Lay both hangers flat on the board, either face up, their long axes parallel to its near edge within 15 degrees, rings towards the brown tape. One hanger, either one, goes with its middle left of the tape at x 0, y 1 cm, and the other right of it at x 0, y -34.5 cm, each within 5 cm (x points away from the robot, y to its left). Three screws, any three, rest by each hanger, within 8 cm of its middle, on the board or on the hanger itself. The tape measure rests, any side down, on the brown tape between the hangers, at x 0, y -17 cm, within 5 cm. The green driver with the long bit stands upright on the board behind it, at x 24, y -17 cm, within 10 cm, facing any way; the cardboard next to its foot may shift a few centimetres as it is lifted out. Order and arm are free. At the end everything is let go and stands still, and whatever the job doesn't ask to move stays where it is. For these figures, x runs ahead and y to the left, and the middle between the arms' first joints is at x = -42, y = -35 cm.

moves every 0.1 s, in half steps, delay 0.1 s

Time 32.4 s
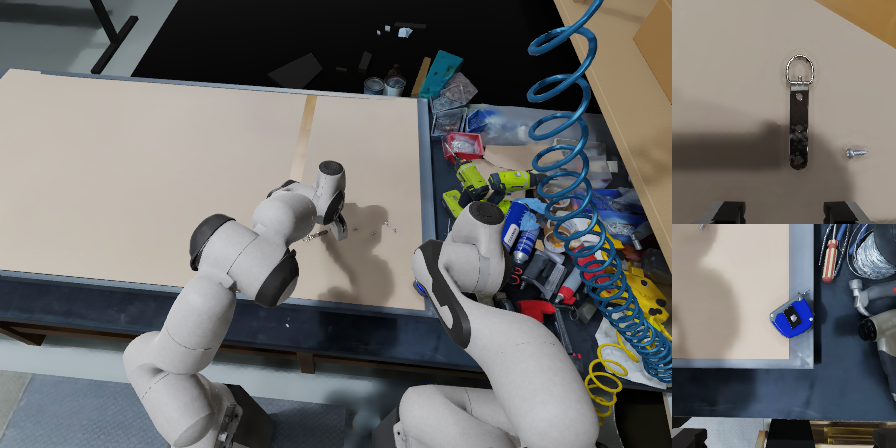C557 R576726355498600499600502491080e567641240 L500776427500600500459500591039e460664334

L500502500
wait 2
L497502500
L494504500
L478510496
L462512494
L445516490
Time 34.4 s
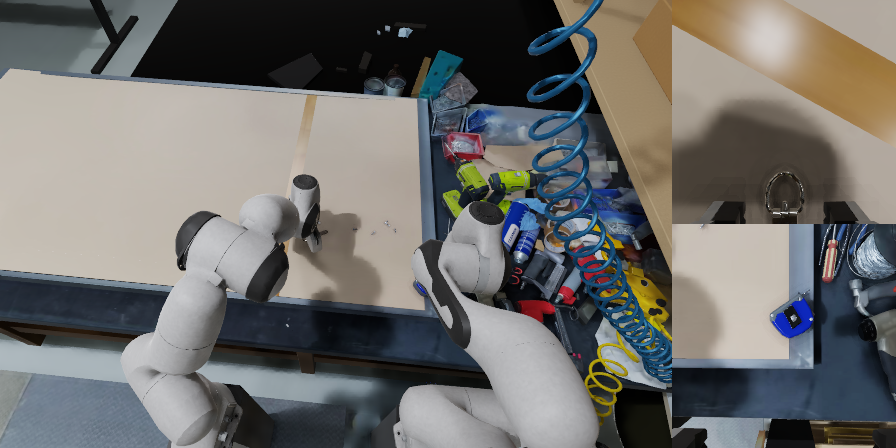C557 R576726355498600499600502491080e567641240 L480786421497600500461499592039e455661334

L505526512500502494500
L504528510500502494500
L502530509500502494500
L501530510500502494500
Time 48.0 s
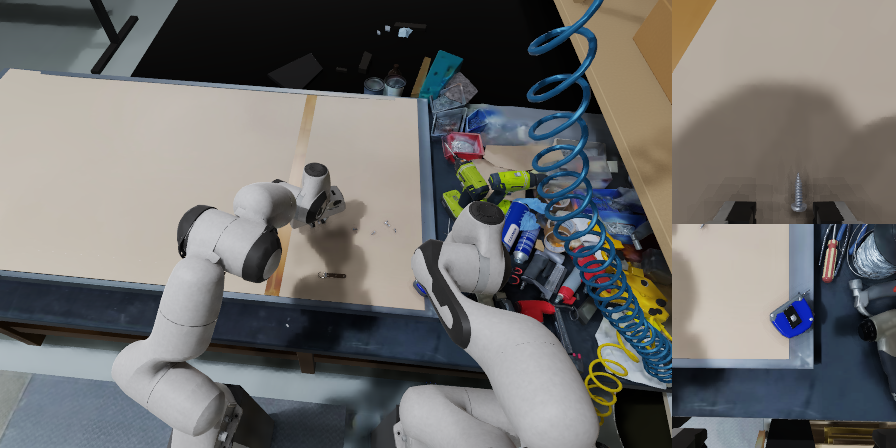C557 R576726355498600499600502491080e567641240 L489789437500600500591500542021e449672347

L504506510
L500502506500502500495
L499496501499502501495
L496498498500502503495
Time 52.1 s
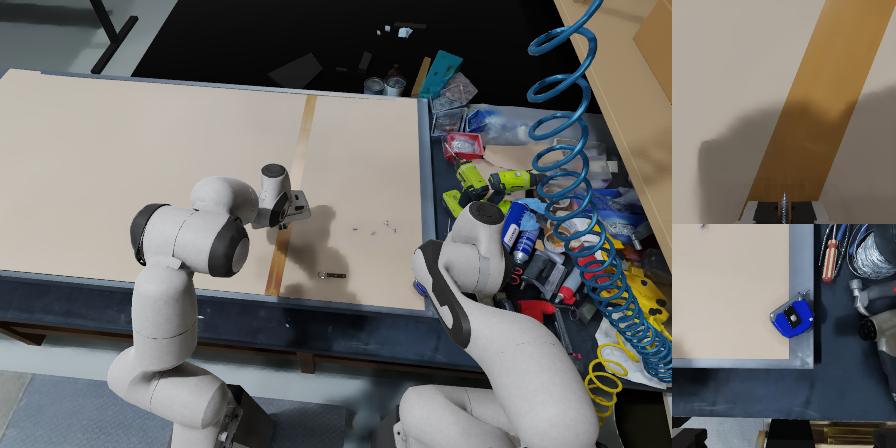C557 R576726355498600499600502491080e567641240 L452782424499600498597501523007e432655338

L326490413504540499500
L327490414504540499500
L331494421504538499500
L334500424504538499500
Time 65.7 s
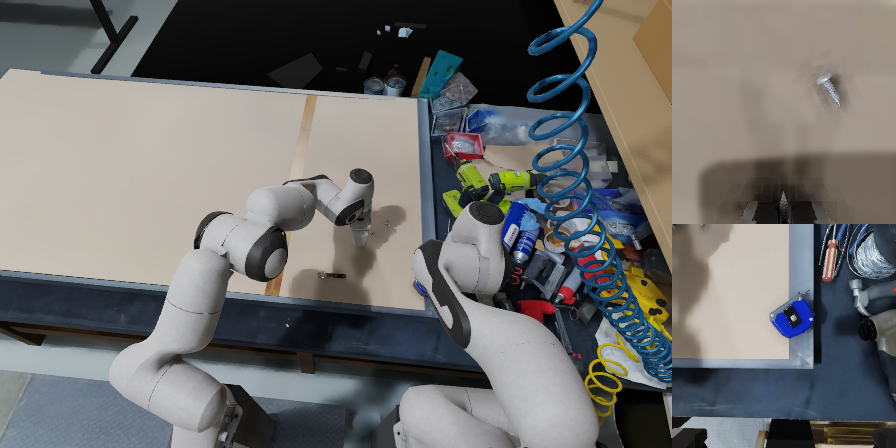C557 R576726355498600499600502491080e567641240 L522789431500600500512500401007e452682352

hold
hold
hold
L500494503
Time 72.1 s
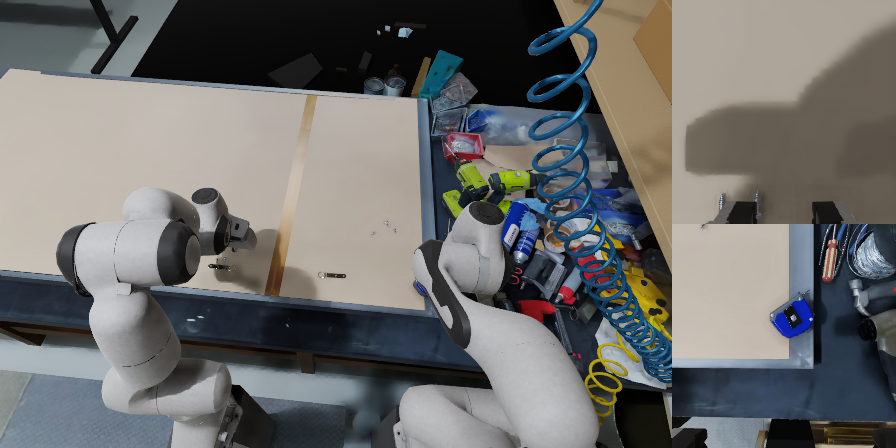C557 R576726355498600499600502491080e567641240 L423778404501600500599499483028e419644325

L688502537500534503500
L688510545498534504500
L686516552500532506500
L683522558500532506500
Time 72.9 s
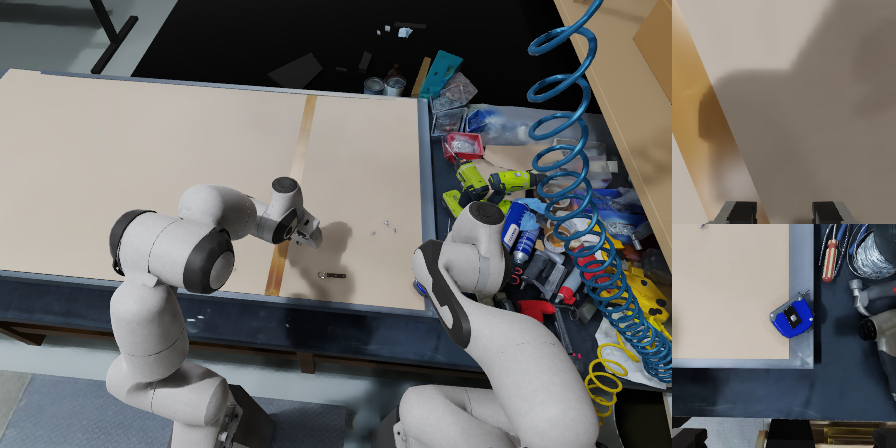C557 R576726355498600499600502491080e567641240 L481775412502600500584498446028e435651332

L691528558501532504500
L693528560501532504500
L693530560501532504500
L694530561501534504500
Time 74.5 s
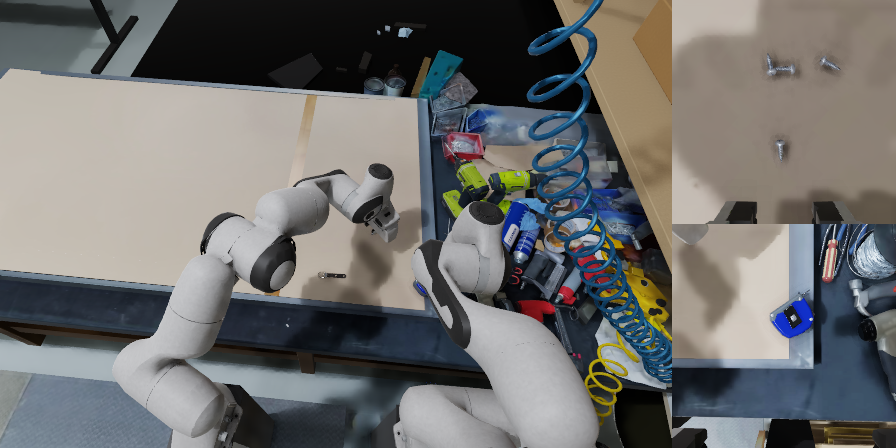C557 R576726355498600499600502491080e567641240 L535777424500600499559500419028e458678346

L510510502
L506502500
L501496499
L499492499
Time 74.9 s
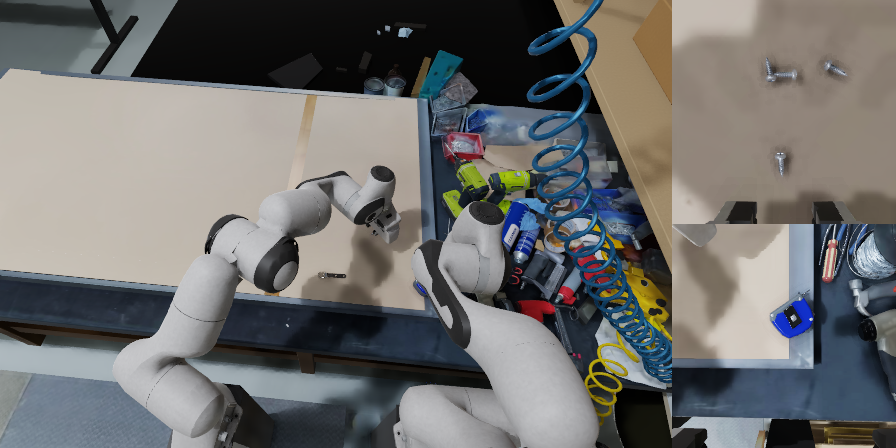C557 R576726355498600499600502491080e567641240 L536779425499600500559500419028e459680347

L497494497
L496496496
L496496496
L496496496
L496496496
L496496496
L496496496
L496498496
L496498496
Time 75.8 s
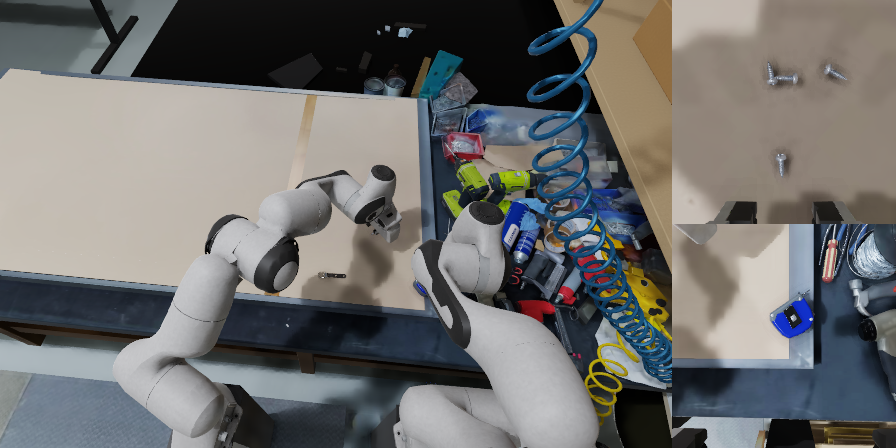C557 R576726355498600499600502491080e567641240 L536778425499600500560500420028e459680347

L496500496
L497500497
hold
hold
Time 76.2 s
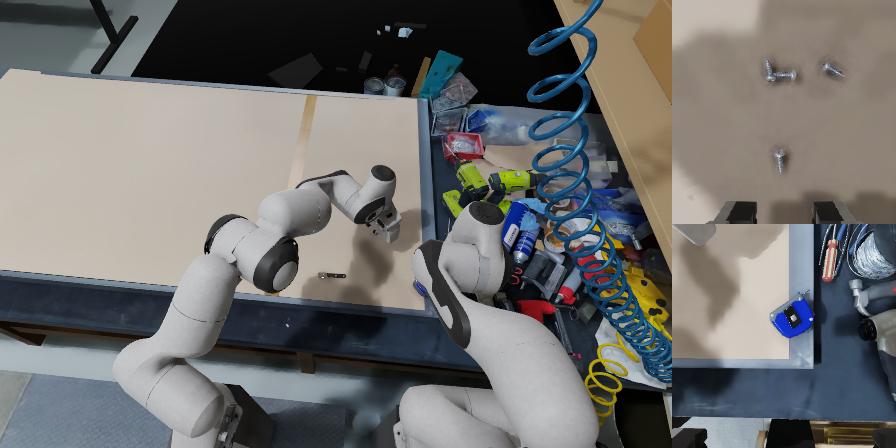C557 R576726355498600499600502491080e567641240 L536778424499600500560500420028e459680347

hold
hold
L508514512501494499500
L515526522501488499500
L520538528501484499500
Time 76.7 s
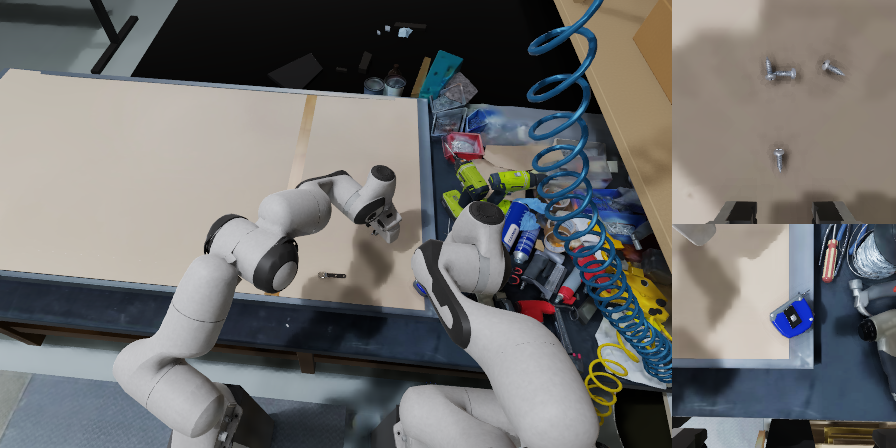C557 R576726355498600499600502491080e567641240 L536779425499600499562500422028e459681347

L525548531501484499500
L530552533501486499500
L528544528501490499500
L526538522501494499500
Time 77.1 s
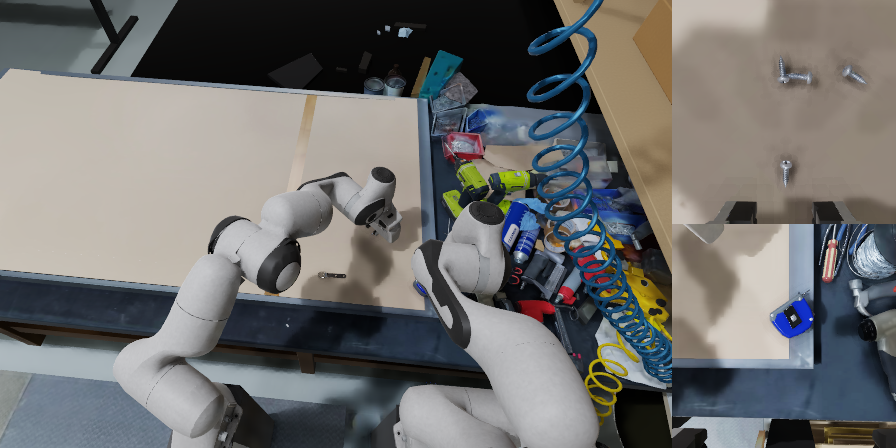C557 R576726355498600499600502491080e567641240 L537783426499600499567500426028e460684348

L520532519
L518530516
L515526516
L515524516
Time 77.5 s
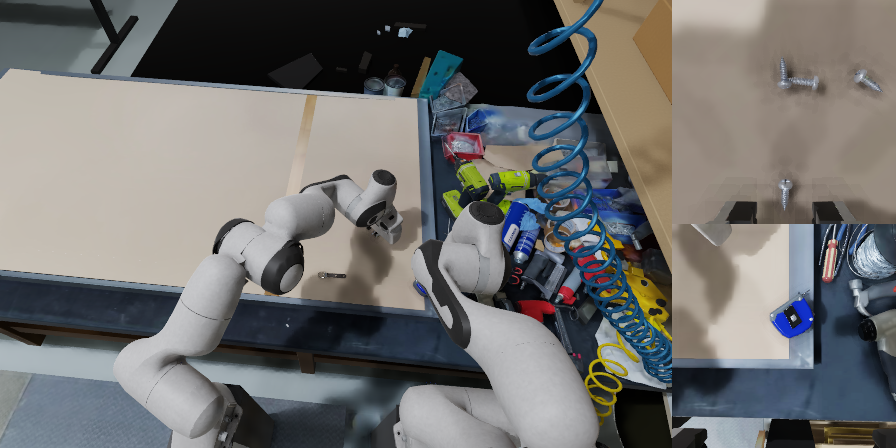C557 R576726355498600499600502491080e567641240 L538786427499600499568500426028e461687349

L516524518
L516522515
L516518515
L515516513
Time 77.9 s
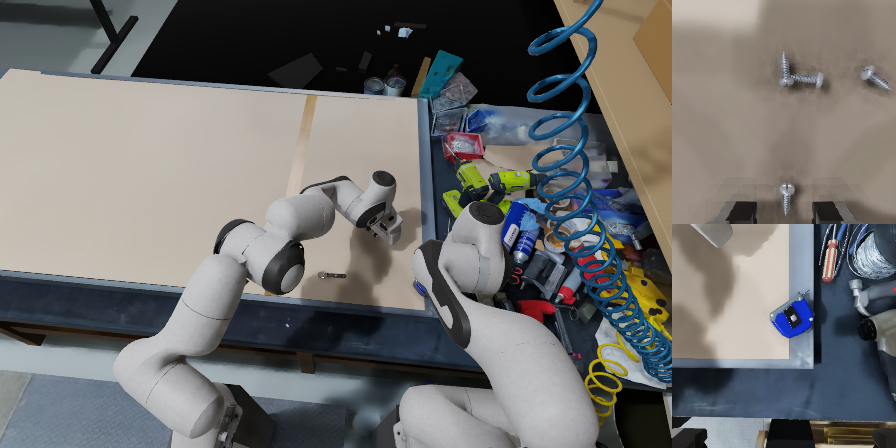C557 R576726355498600499600502491080e567641240 L538788427498600499568500427028e462688349

L515514513
L515514513503500497496
L515514513
L513514515503500497495
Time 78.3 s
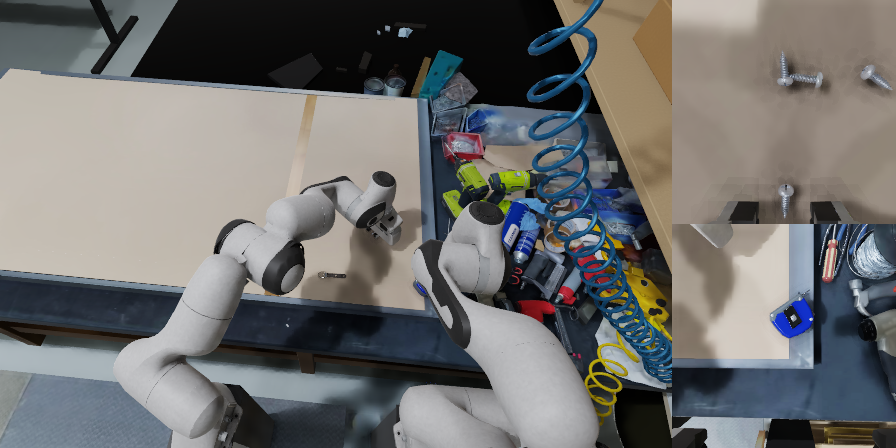C557 R576726355498600499600502491080e567641240 L538788427499600499568500427020e462688349

L515512513
L512510510500500497495
L510506508500500497495
L504500504499500499496
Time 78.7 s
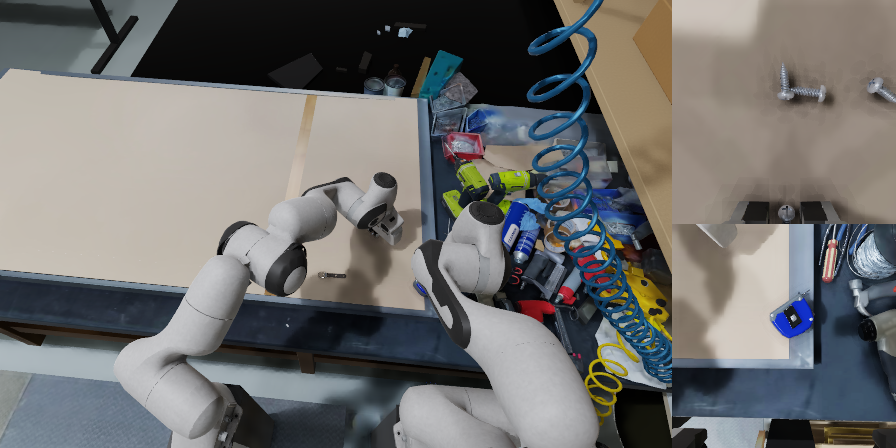C557 R576726355498600499600502491080e567641240 L539789428499600501568501426014e463690349

hold
L500500500499500499495
hold
L499500499497500500495
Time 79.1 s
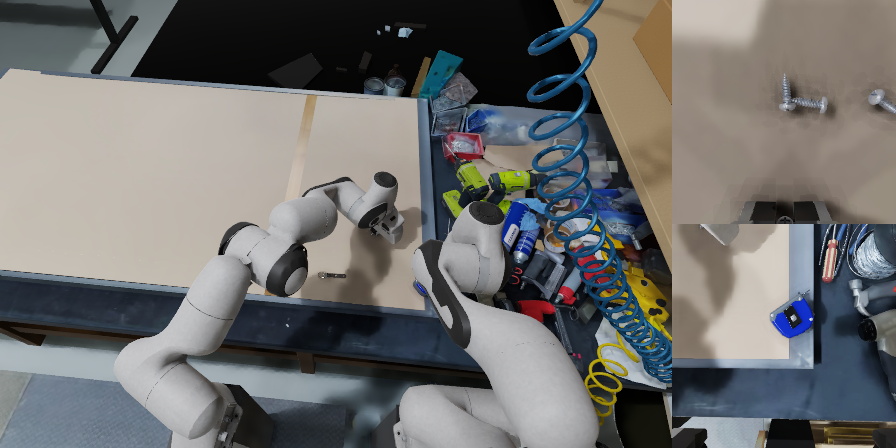C557 R576726355498600499600502491080e567641240 L540789429500600501568501427007e463691349

L499500499497500500495
L499500499499502501495
L499500499499502501495
L497500497499502501509
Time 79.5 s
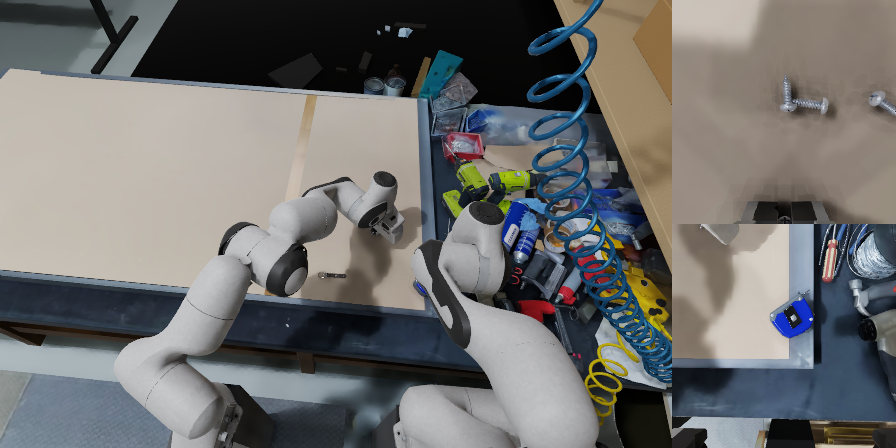C557 R576726355498600499600502491080e567641240 L540789429500600500568500427007e463692350

hold
L499492499
L500484497
L496462498
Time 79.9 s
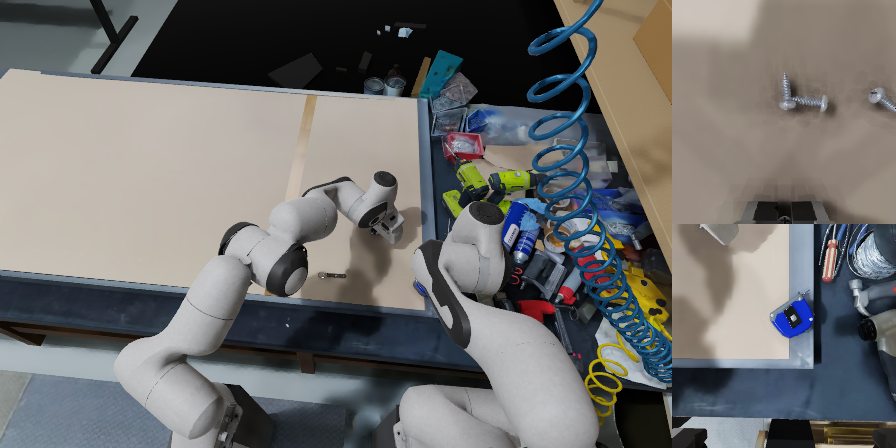C557 R576726355498600499600502491080e567641240 L540789429499600500568500427007e463691349

L492442497
L451440488500492500500
L409446477500484500500
L352462462500474500500
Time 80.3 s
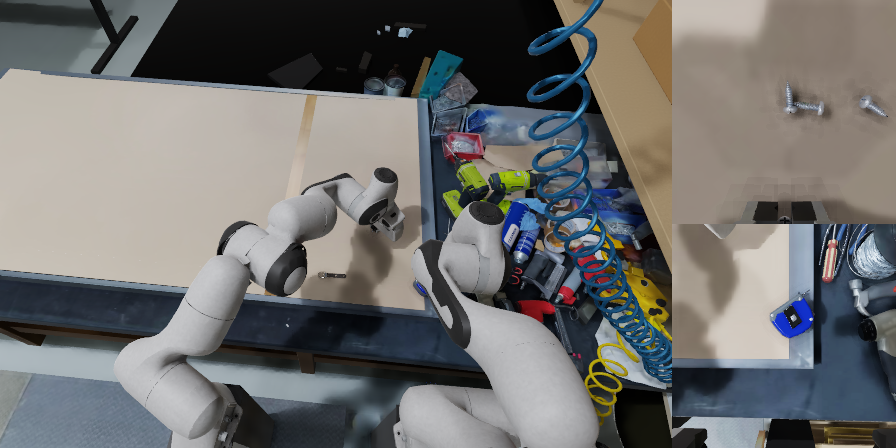C557 R576726355498600499600502491080e567641240 L538784430500600500569500428007e461687349

L308474450500466500500
L282480436500462500500
L274480424500460500500
L277476416500460500500
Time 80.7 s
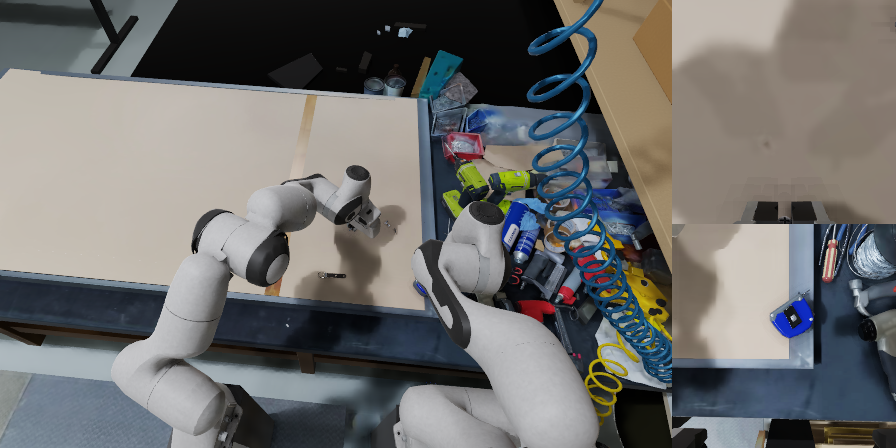C557 R576726355498600499600502491080e567641240 L511784428500600499579500439007e451672347

L283476411501460499500
L289476411503460500500
L293478413503460500500
L296478416503460500500
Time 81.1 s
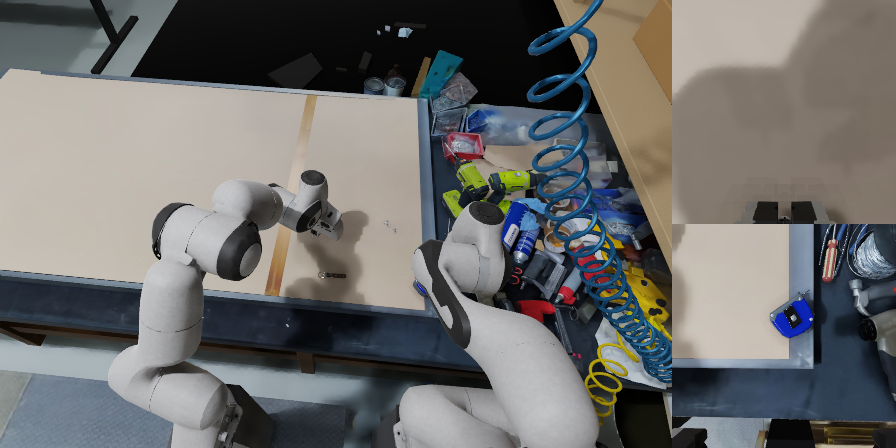C557 R576726355498600499600502491080e567641240 L479783422499600499589500455007e438659341

L300480417503462497500
L301480419503462497500
L304482419503464497500
L308486420504466499500
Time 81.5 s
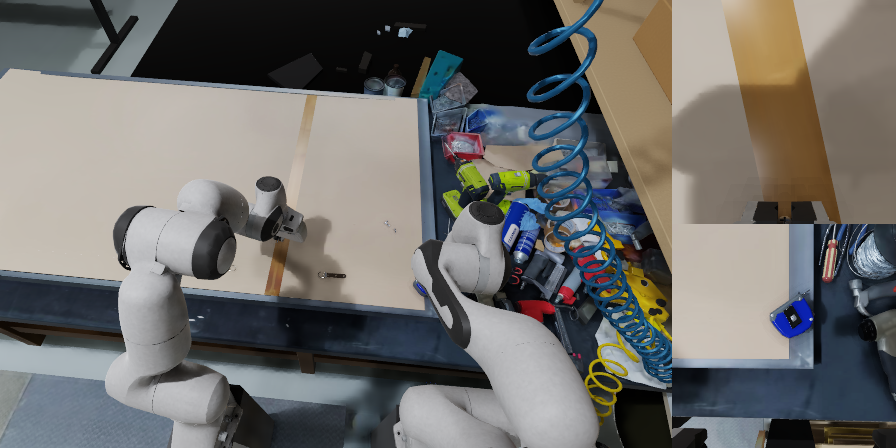C557 R576726355498600499600502491080e567641240 L449783415499600498597500474007e428651335

L317492424504468499500
L359510431504476499500
L398528441503482500500
L451532455501490499500
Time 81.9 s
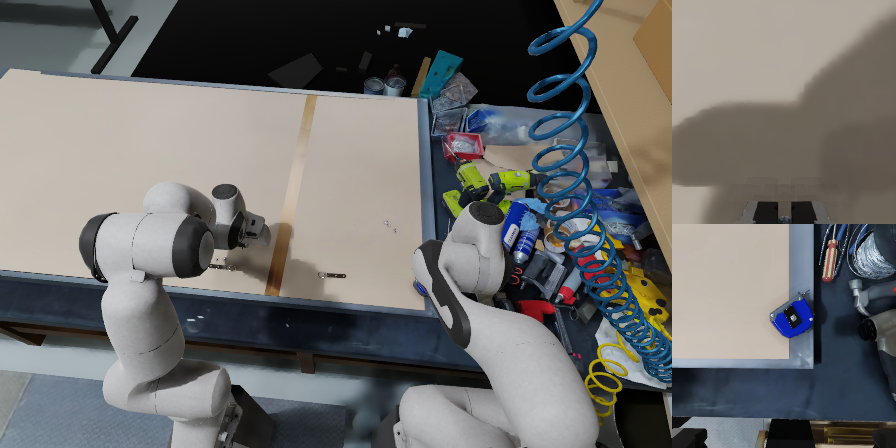C557 R576726355498600499600502491080e567641240 L422784408499600499599501489007e421648332

L487530465
L505522476
L509516481
L508512482
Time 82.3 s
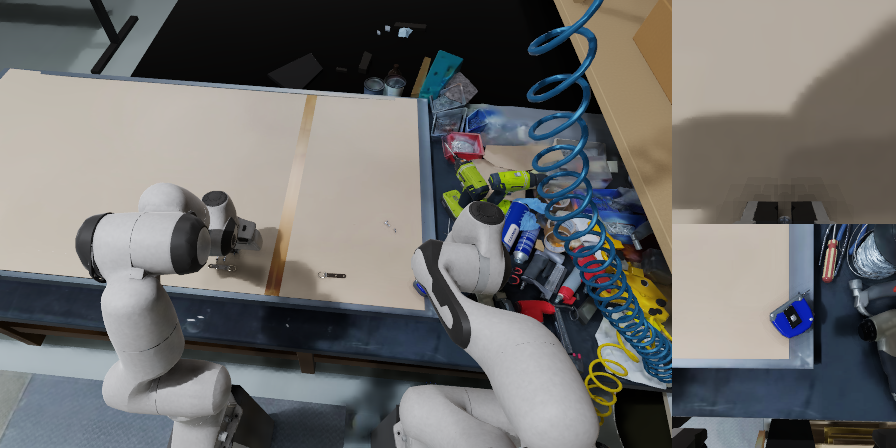C557 R576726355498600499600502491080e567641240 L420788406499600498600501491007e419649333

L509508483
L509506483
L509506483
L509504483504502499514
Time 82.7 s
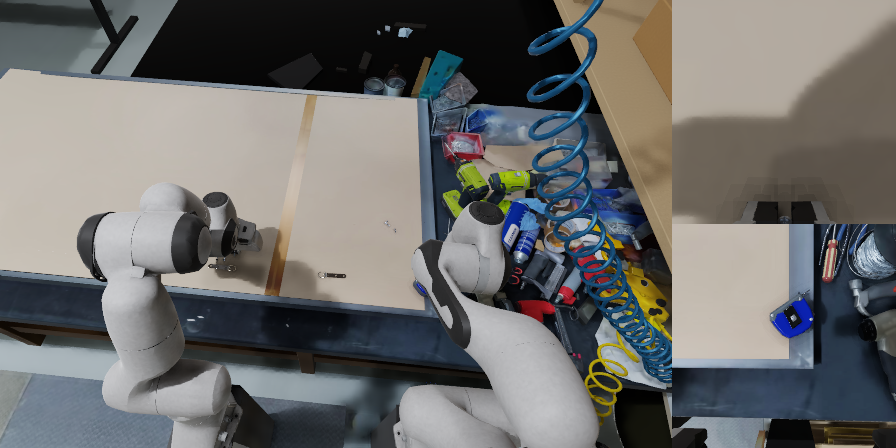C557 R576726355498600499600502491080e567641240 L420788406499600498600501491007e419649334

L509504483504502499513
L508504482501502499508
L505502485
L499498490
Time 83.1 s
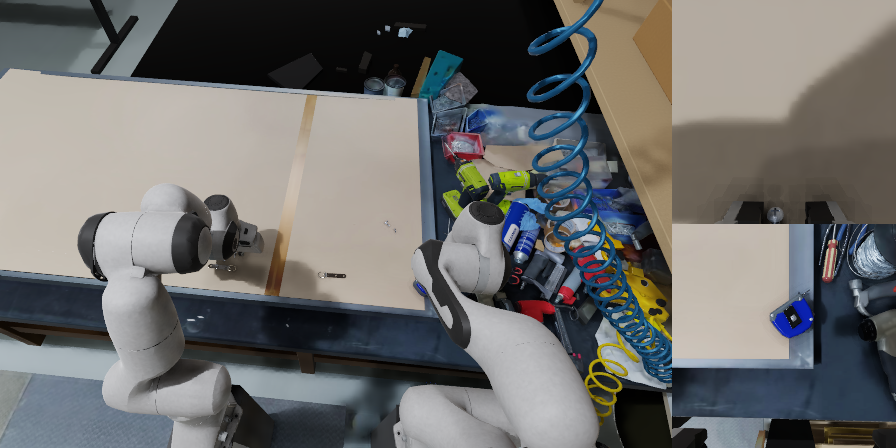C557 R576726355498600499600502491080e567641240 L421790405500600499600500490019e419649334

L497496497
L496494498
L496494498
L496494498
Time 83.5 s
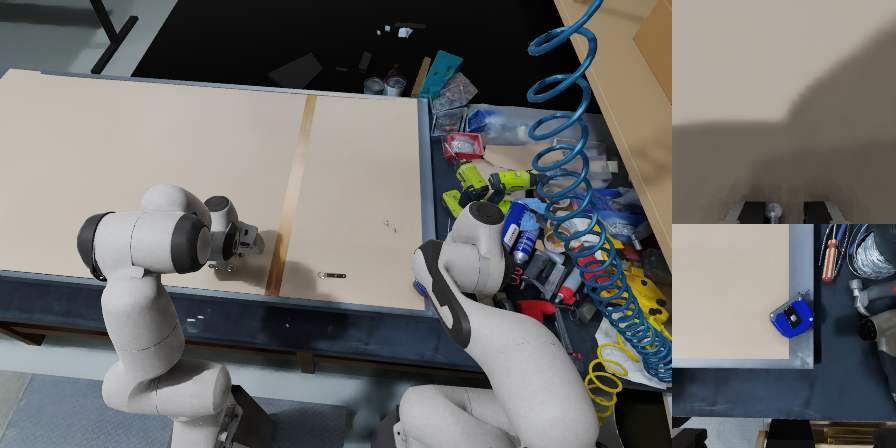C557 R576726355498600499600502491080e567641240 L421790405500600499600500491019e419649334

L497494497
L499494499
L501496499
L501496499
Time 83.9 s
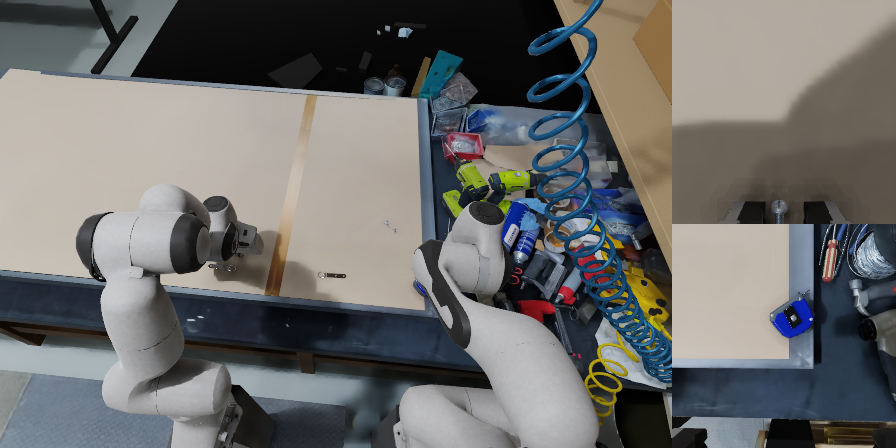C557 R576726355498600499600502491080e567641240 L421789404500600500600500491019e419649334

hold
hold
hold
hold
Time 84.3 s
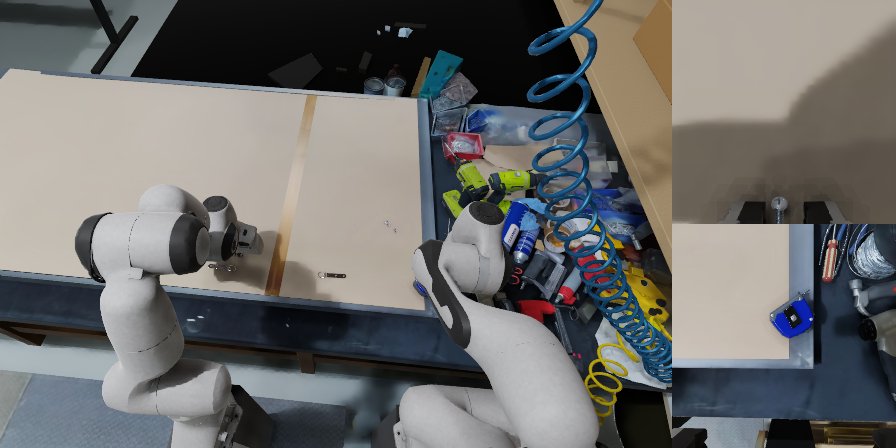C557 R576726355498600499600502491080e567641241 L421789404500600500600500491019e419648332

hold
R498504510500500497500 L501492501
R496510517 L501484501
R487534557499496496500 L493450495
R479558592499492496500 L485416492
R468594634497488497460 L443380468
R461622662493488498460 L402356446
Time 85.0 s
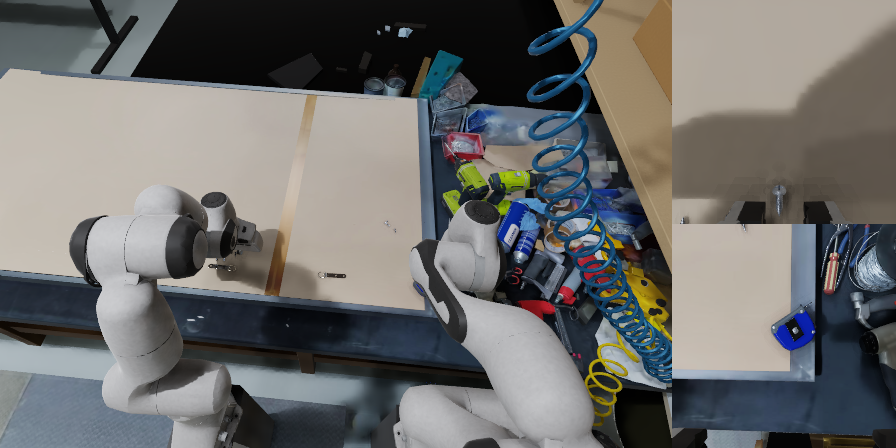C557 R573731365500600504600500494056e567638255 L418778404500600499599500490019e417643322

R458642679489486499461 L354348417
R457652688489486499482 L326352399
R457654691490486501500 L327386393
R459652689492486500507 L338420396
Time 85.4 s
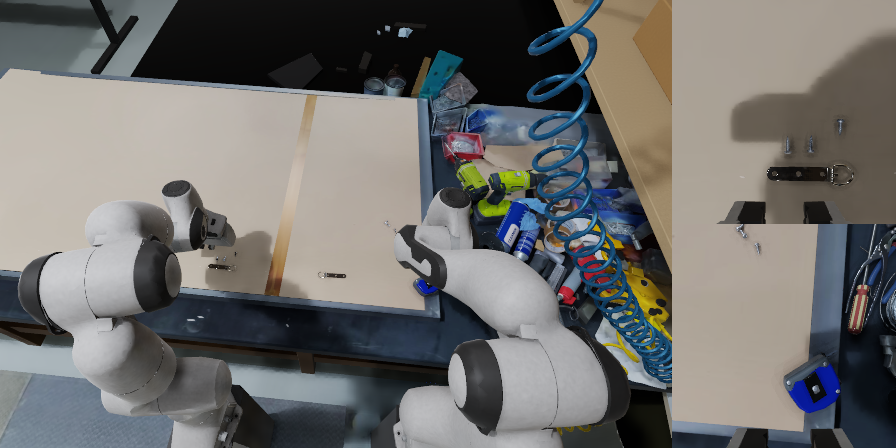C557 R568748386500600503600500500020e568636282 L397760393501600499600499491019e414637305

R460646685493486498507 L385460424
R460642685496484498507 L427486450
R462628675496484498507 L467500479
R463616667499484499507 L487506495
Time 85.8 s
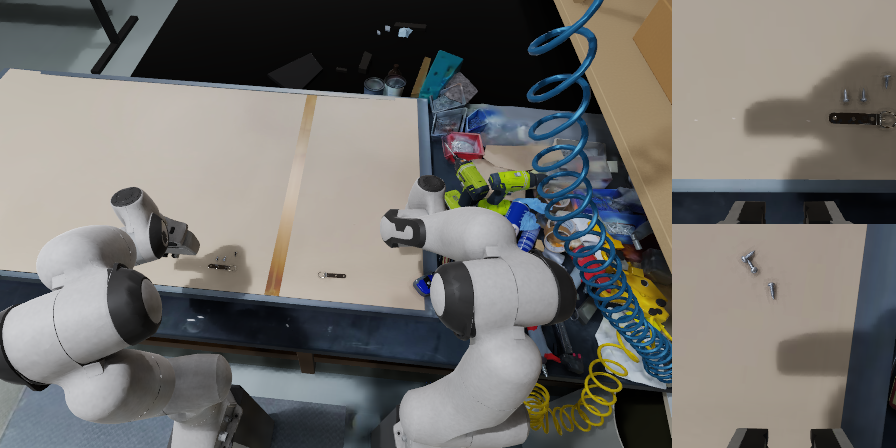C557 R563767410499600500600501506020e568646313 L382754383501600501600499491019e412634292

R473586628499488499507 L493504501
R482558593499490499507 L491504502
R489532553499492499507 L491504502
R493514528497494497507 L491504502
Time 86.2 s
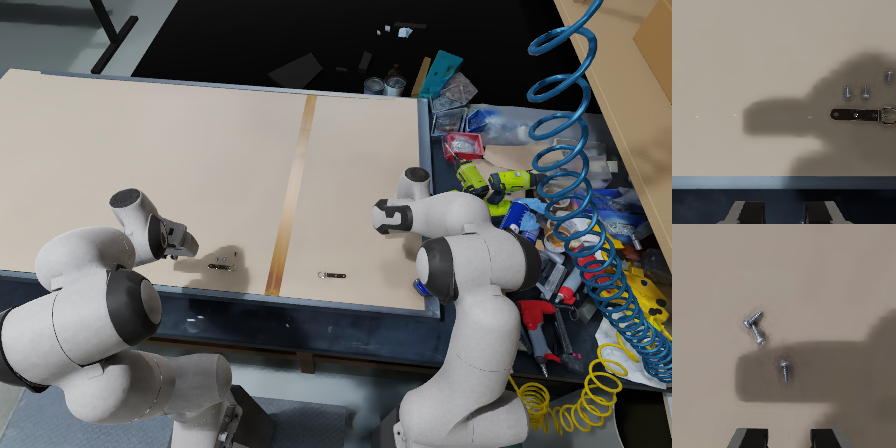C557 R560778425499600501600501509020e568657329 L382754383501600500600499491019e412634291

R495504513497494497507 L493504504
R496502504496494498507 L494504503
R497506503496496498507 L494504503
R496506501494496497507 L496504504
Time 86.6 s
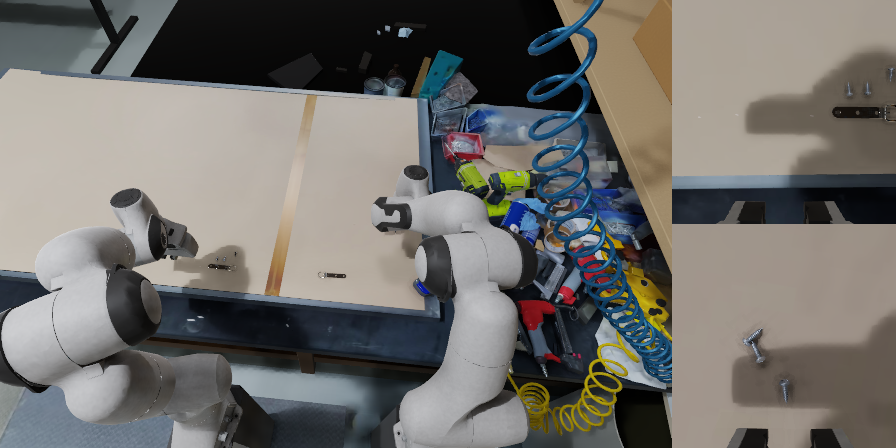C557 R560777427499600501599501510020e568658330 L381754382500600500599500489019e412634291

R497506503496496498507 L497502506
R496506504499498499507 L500502506
R498508504500500500507 L500500506
R500508503500500500507 L501500507
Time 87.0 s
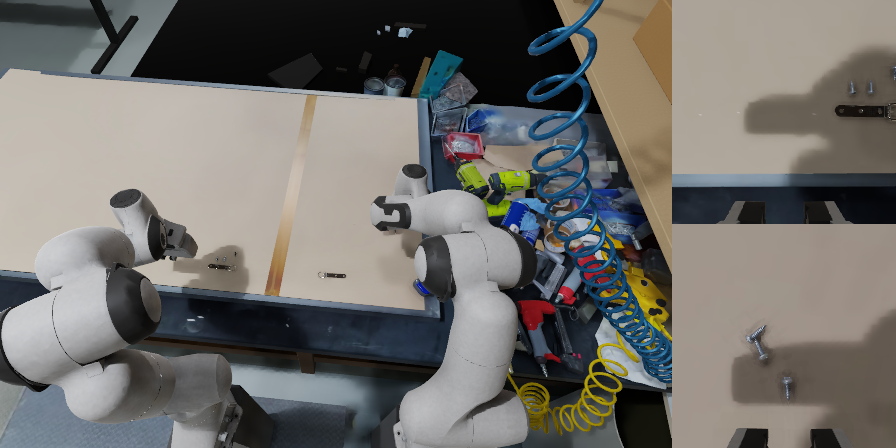C557 R559778427500600500599500512020e567659331 L381755382500600499600500490019e412634292

R500506503500500500507 L500498506
R500502503500500500507 L501498504
R501498501500500500507
R500498500500500500507
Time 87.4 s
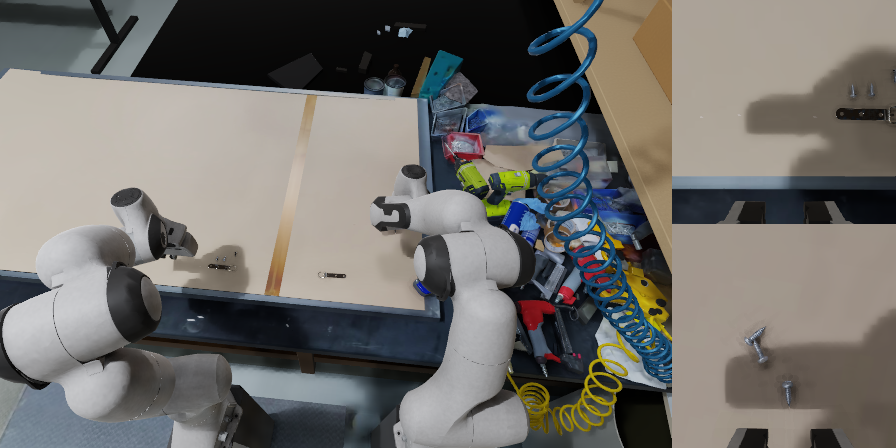C557 R559779427500600500599500512020e567659331 L381754383500600500600500491019e412635293

R501498499500500500507
R500498497500500500507
R500498497500500500507
R500498497500500500507
R500498497500500500507
R500498497500500500507
R500498497500500500507
R500498497500500500507
R500498497500500500507
R500498497500500500507
R500498497500500500507
R498506510500494500507
R498516521500488500507
R496530531500484500507
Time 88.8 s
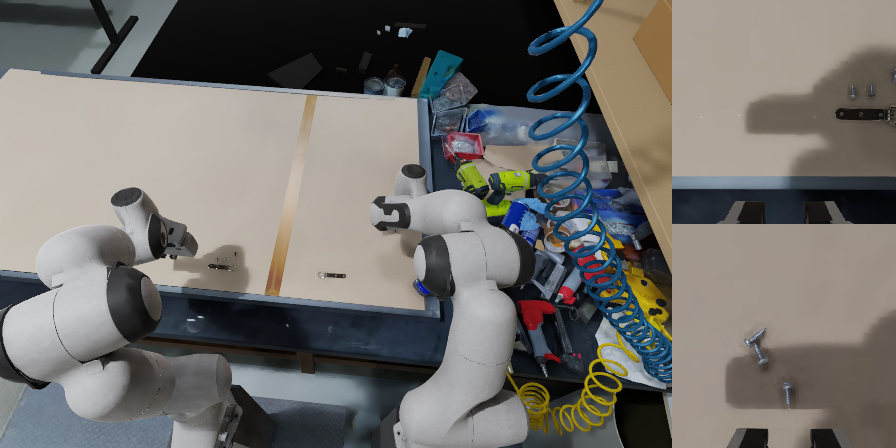C557 R559778427500600500599500514020e567660332 L381754383500600499600500491019e412635293

R495542539500484500507
R495546539500486500507
R497546532499492501507
R497540524499496501507
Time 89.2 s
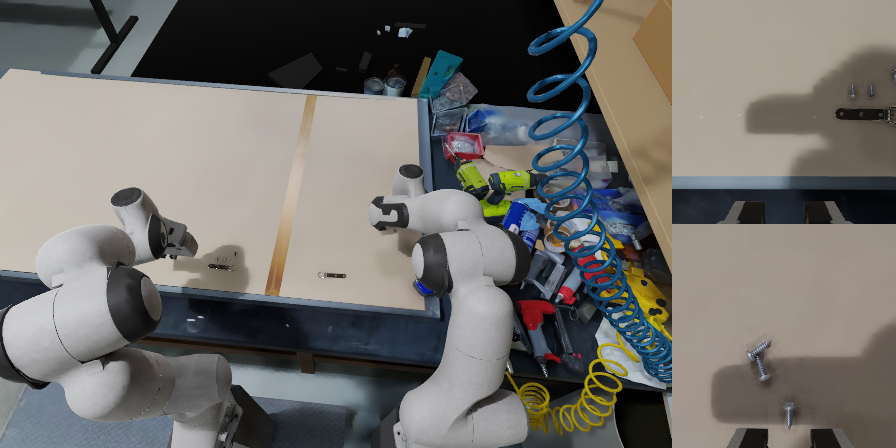C557 R558783430500600499598500521020e567663335 L381754383500600499600500491019e412635293

R499532520501498501507
R501524516501498501507
R501520513501498501507
R499520511503498500507
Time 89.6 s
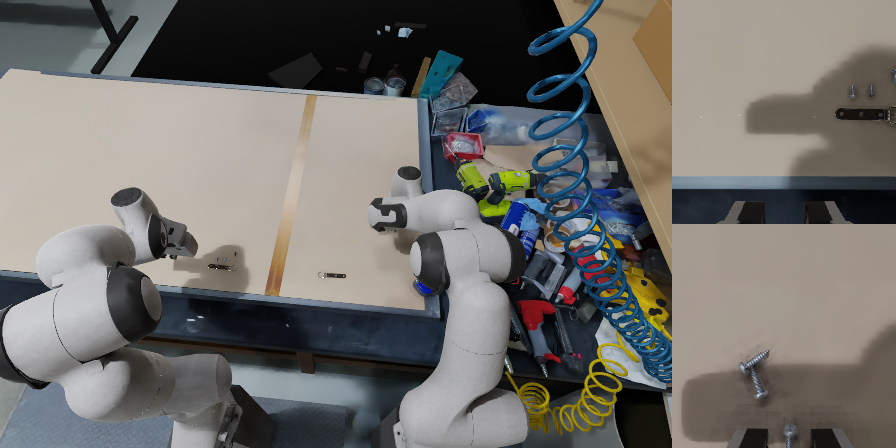C557 R558786431500600498598500521020e567665337 L381754383500600499600500491019e412635293

R499520511503500500507
R499522511504500502507
R499524511504500502507
R501524510504500502507
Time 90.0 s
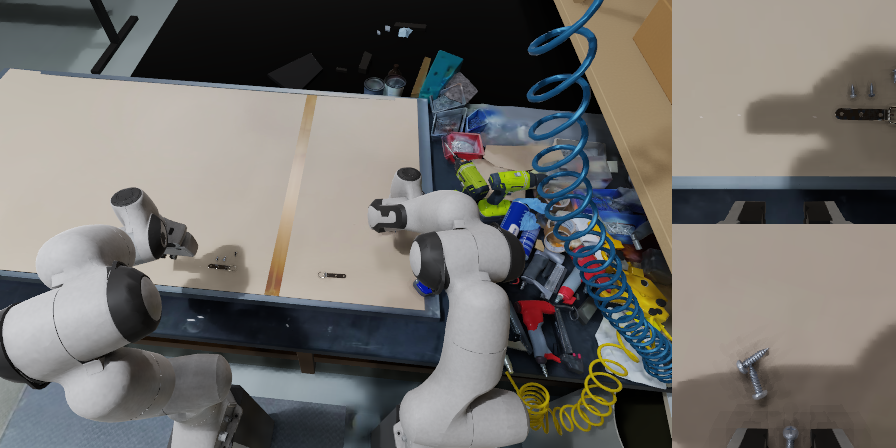C557 R558788430501600498598500522020e567666337 L381754383500600499600500491019e412635293

R500524508504500502507
R500522508504500502507
R501518510504500502507
R501514510504500502507
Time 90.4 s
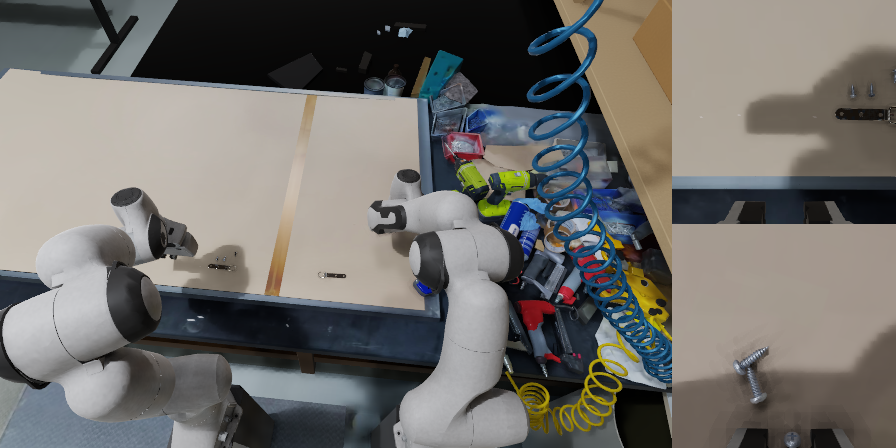C557 R558789430501600498598500522020e567667338 L381754383500600499600500491019e412635293

R501514510504500502507
R501514510504500502507
R501514510504500502507
R501514510504500502507
R501514507504500502507
R501514507503500500507
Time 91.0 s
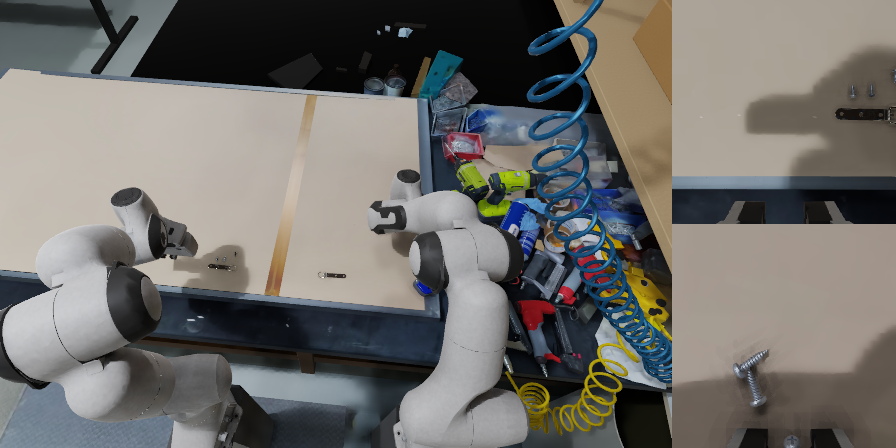C557 R558789431500600499598500522020e567667338 L381754383500600499600500491019e412635293

R501514504501500501507
R500500500500500500507
R500500500500500500507
R500500500500500500507
R500500500500500500507
R501504501500500500507
R501506504501500501507
R501506504501500501495
R501506504501500501495
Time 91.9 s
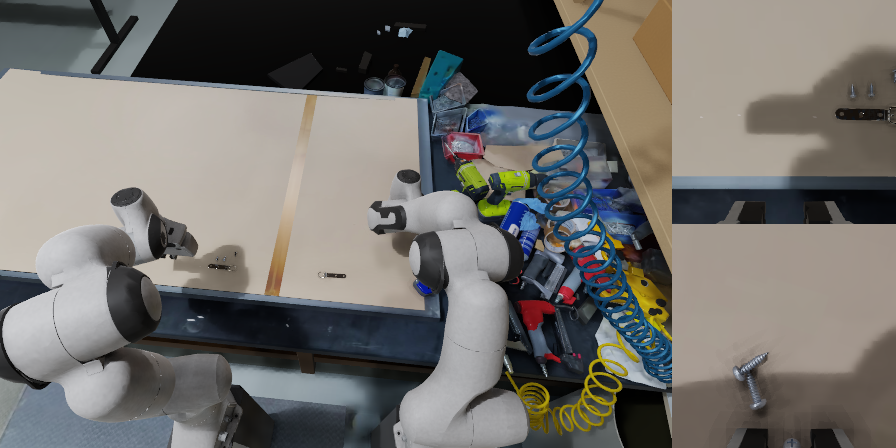C557 R558789431500600499598500522020e567667338 L381754383500600499600500491019e412635292

R501506504501500501495
R501504501501500501495
R499504501501500501495
R499504501501500501495
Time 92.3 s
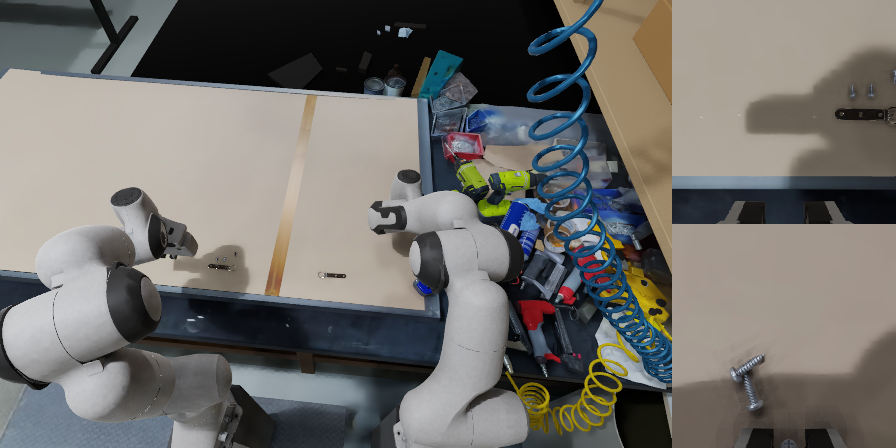C557 R559789431500600500598500522012e567667338 L381754383500600500600500491019e412635292

R500504500500500500495
R499504499499500501495
R497504500499500501495
R497502497499500501495
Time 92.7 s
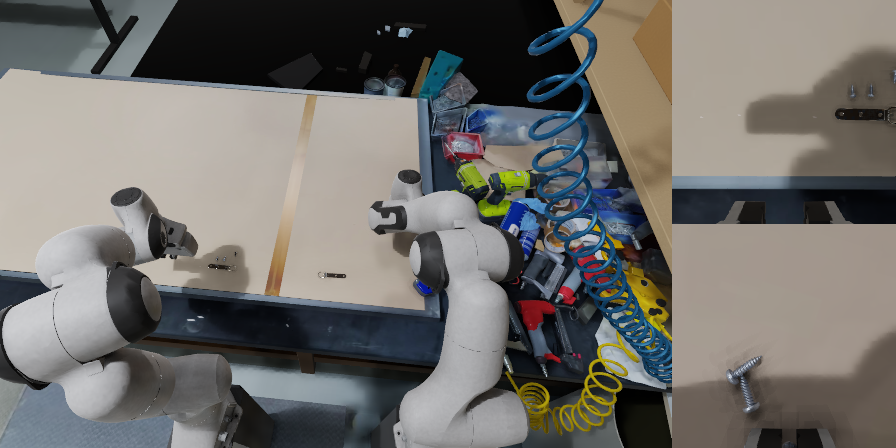C557 R559789431500600500598500522007e568667338 L381754383500600500600500491019e412635292

R497502497499500501495
R497502497499500501495
R497502497499500501509
R497502497
R497502497
R497502497
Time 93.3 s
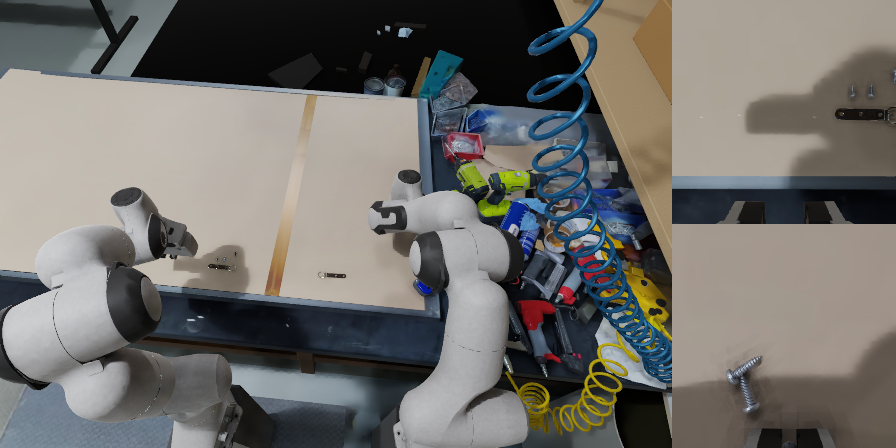C557 R559789432500600500598500522007e568667338 L381754383500600499600500491019e412635292

R497502497
R497502497
R497502497
R497502497
R499492499
R501480499
R497458497
R493436495
R459434475499506501500
R427436453497512500500
R382448421496520501500
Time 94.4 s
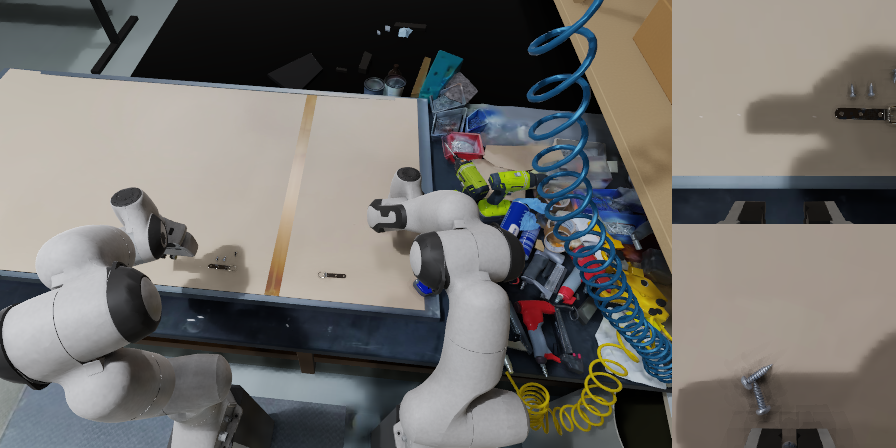C557 R555785432499600502598500522007e566665336 L381754383500600499600500491019e412635292

R351460395494524500500
R331466380496528498500
R330470379497530497500
R336470379499530499500
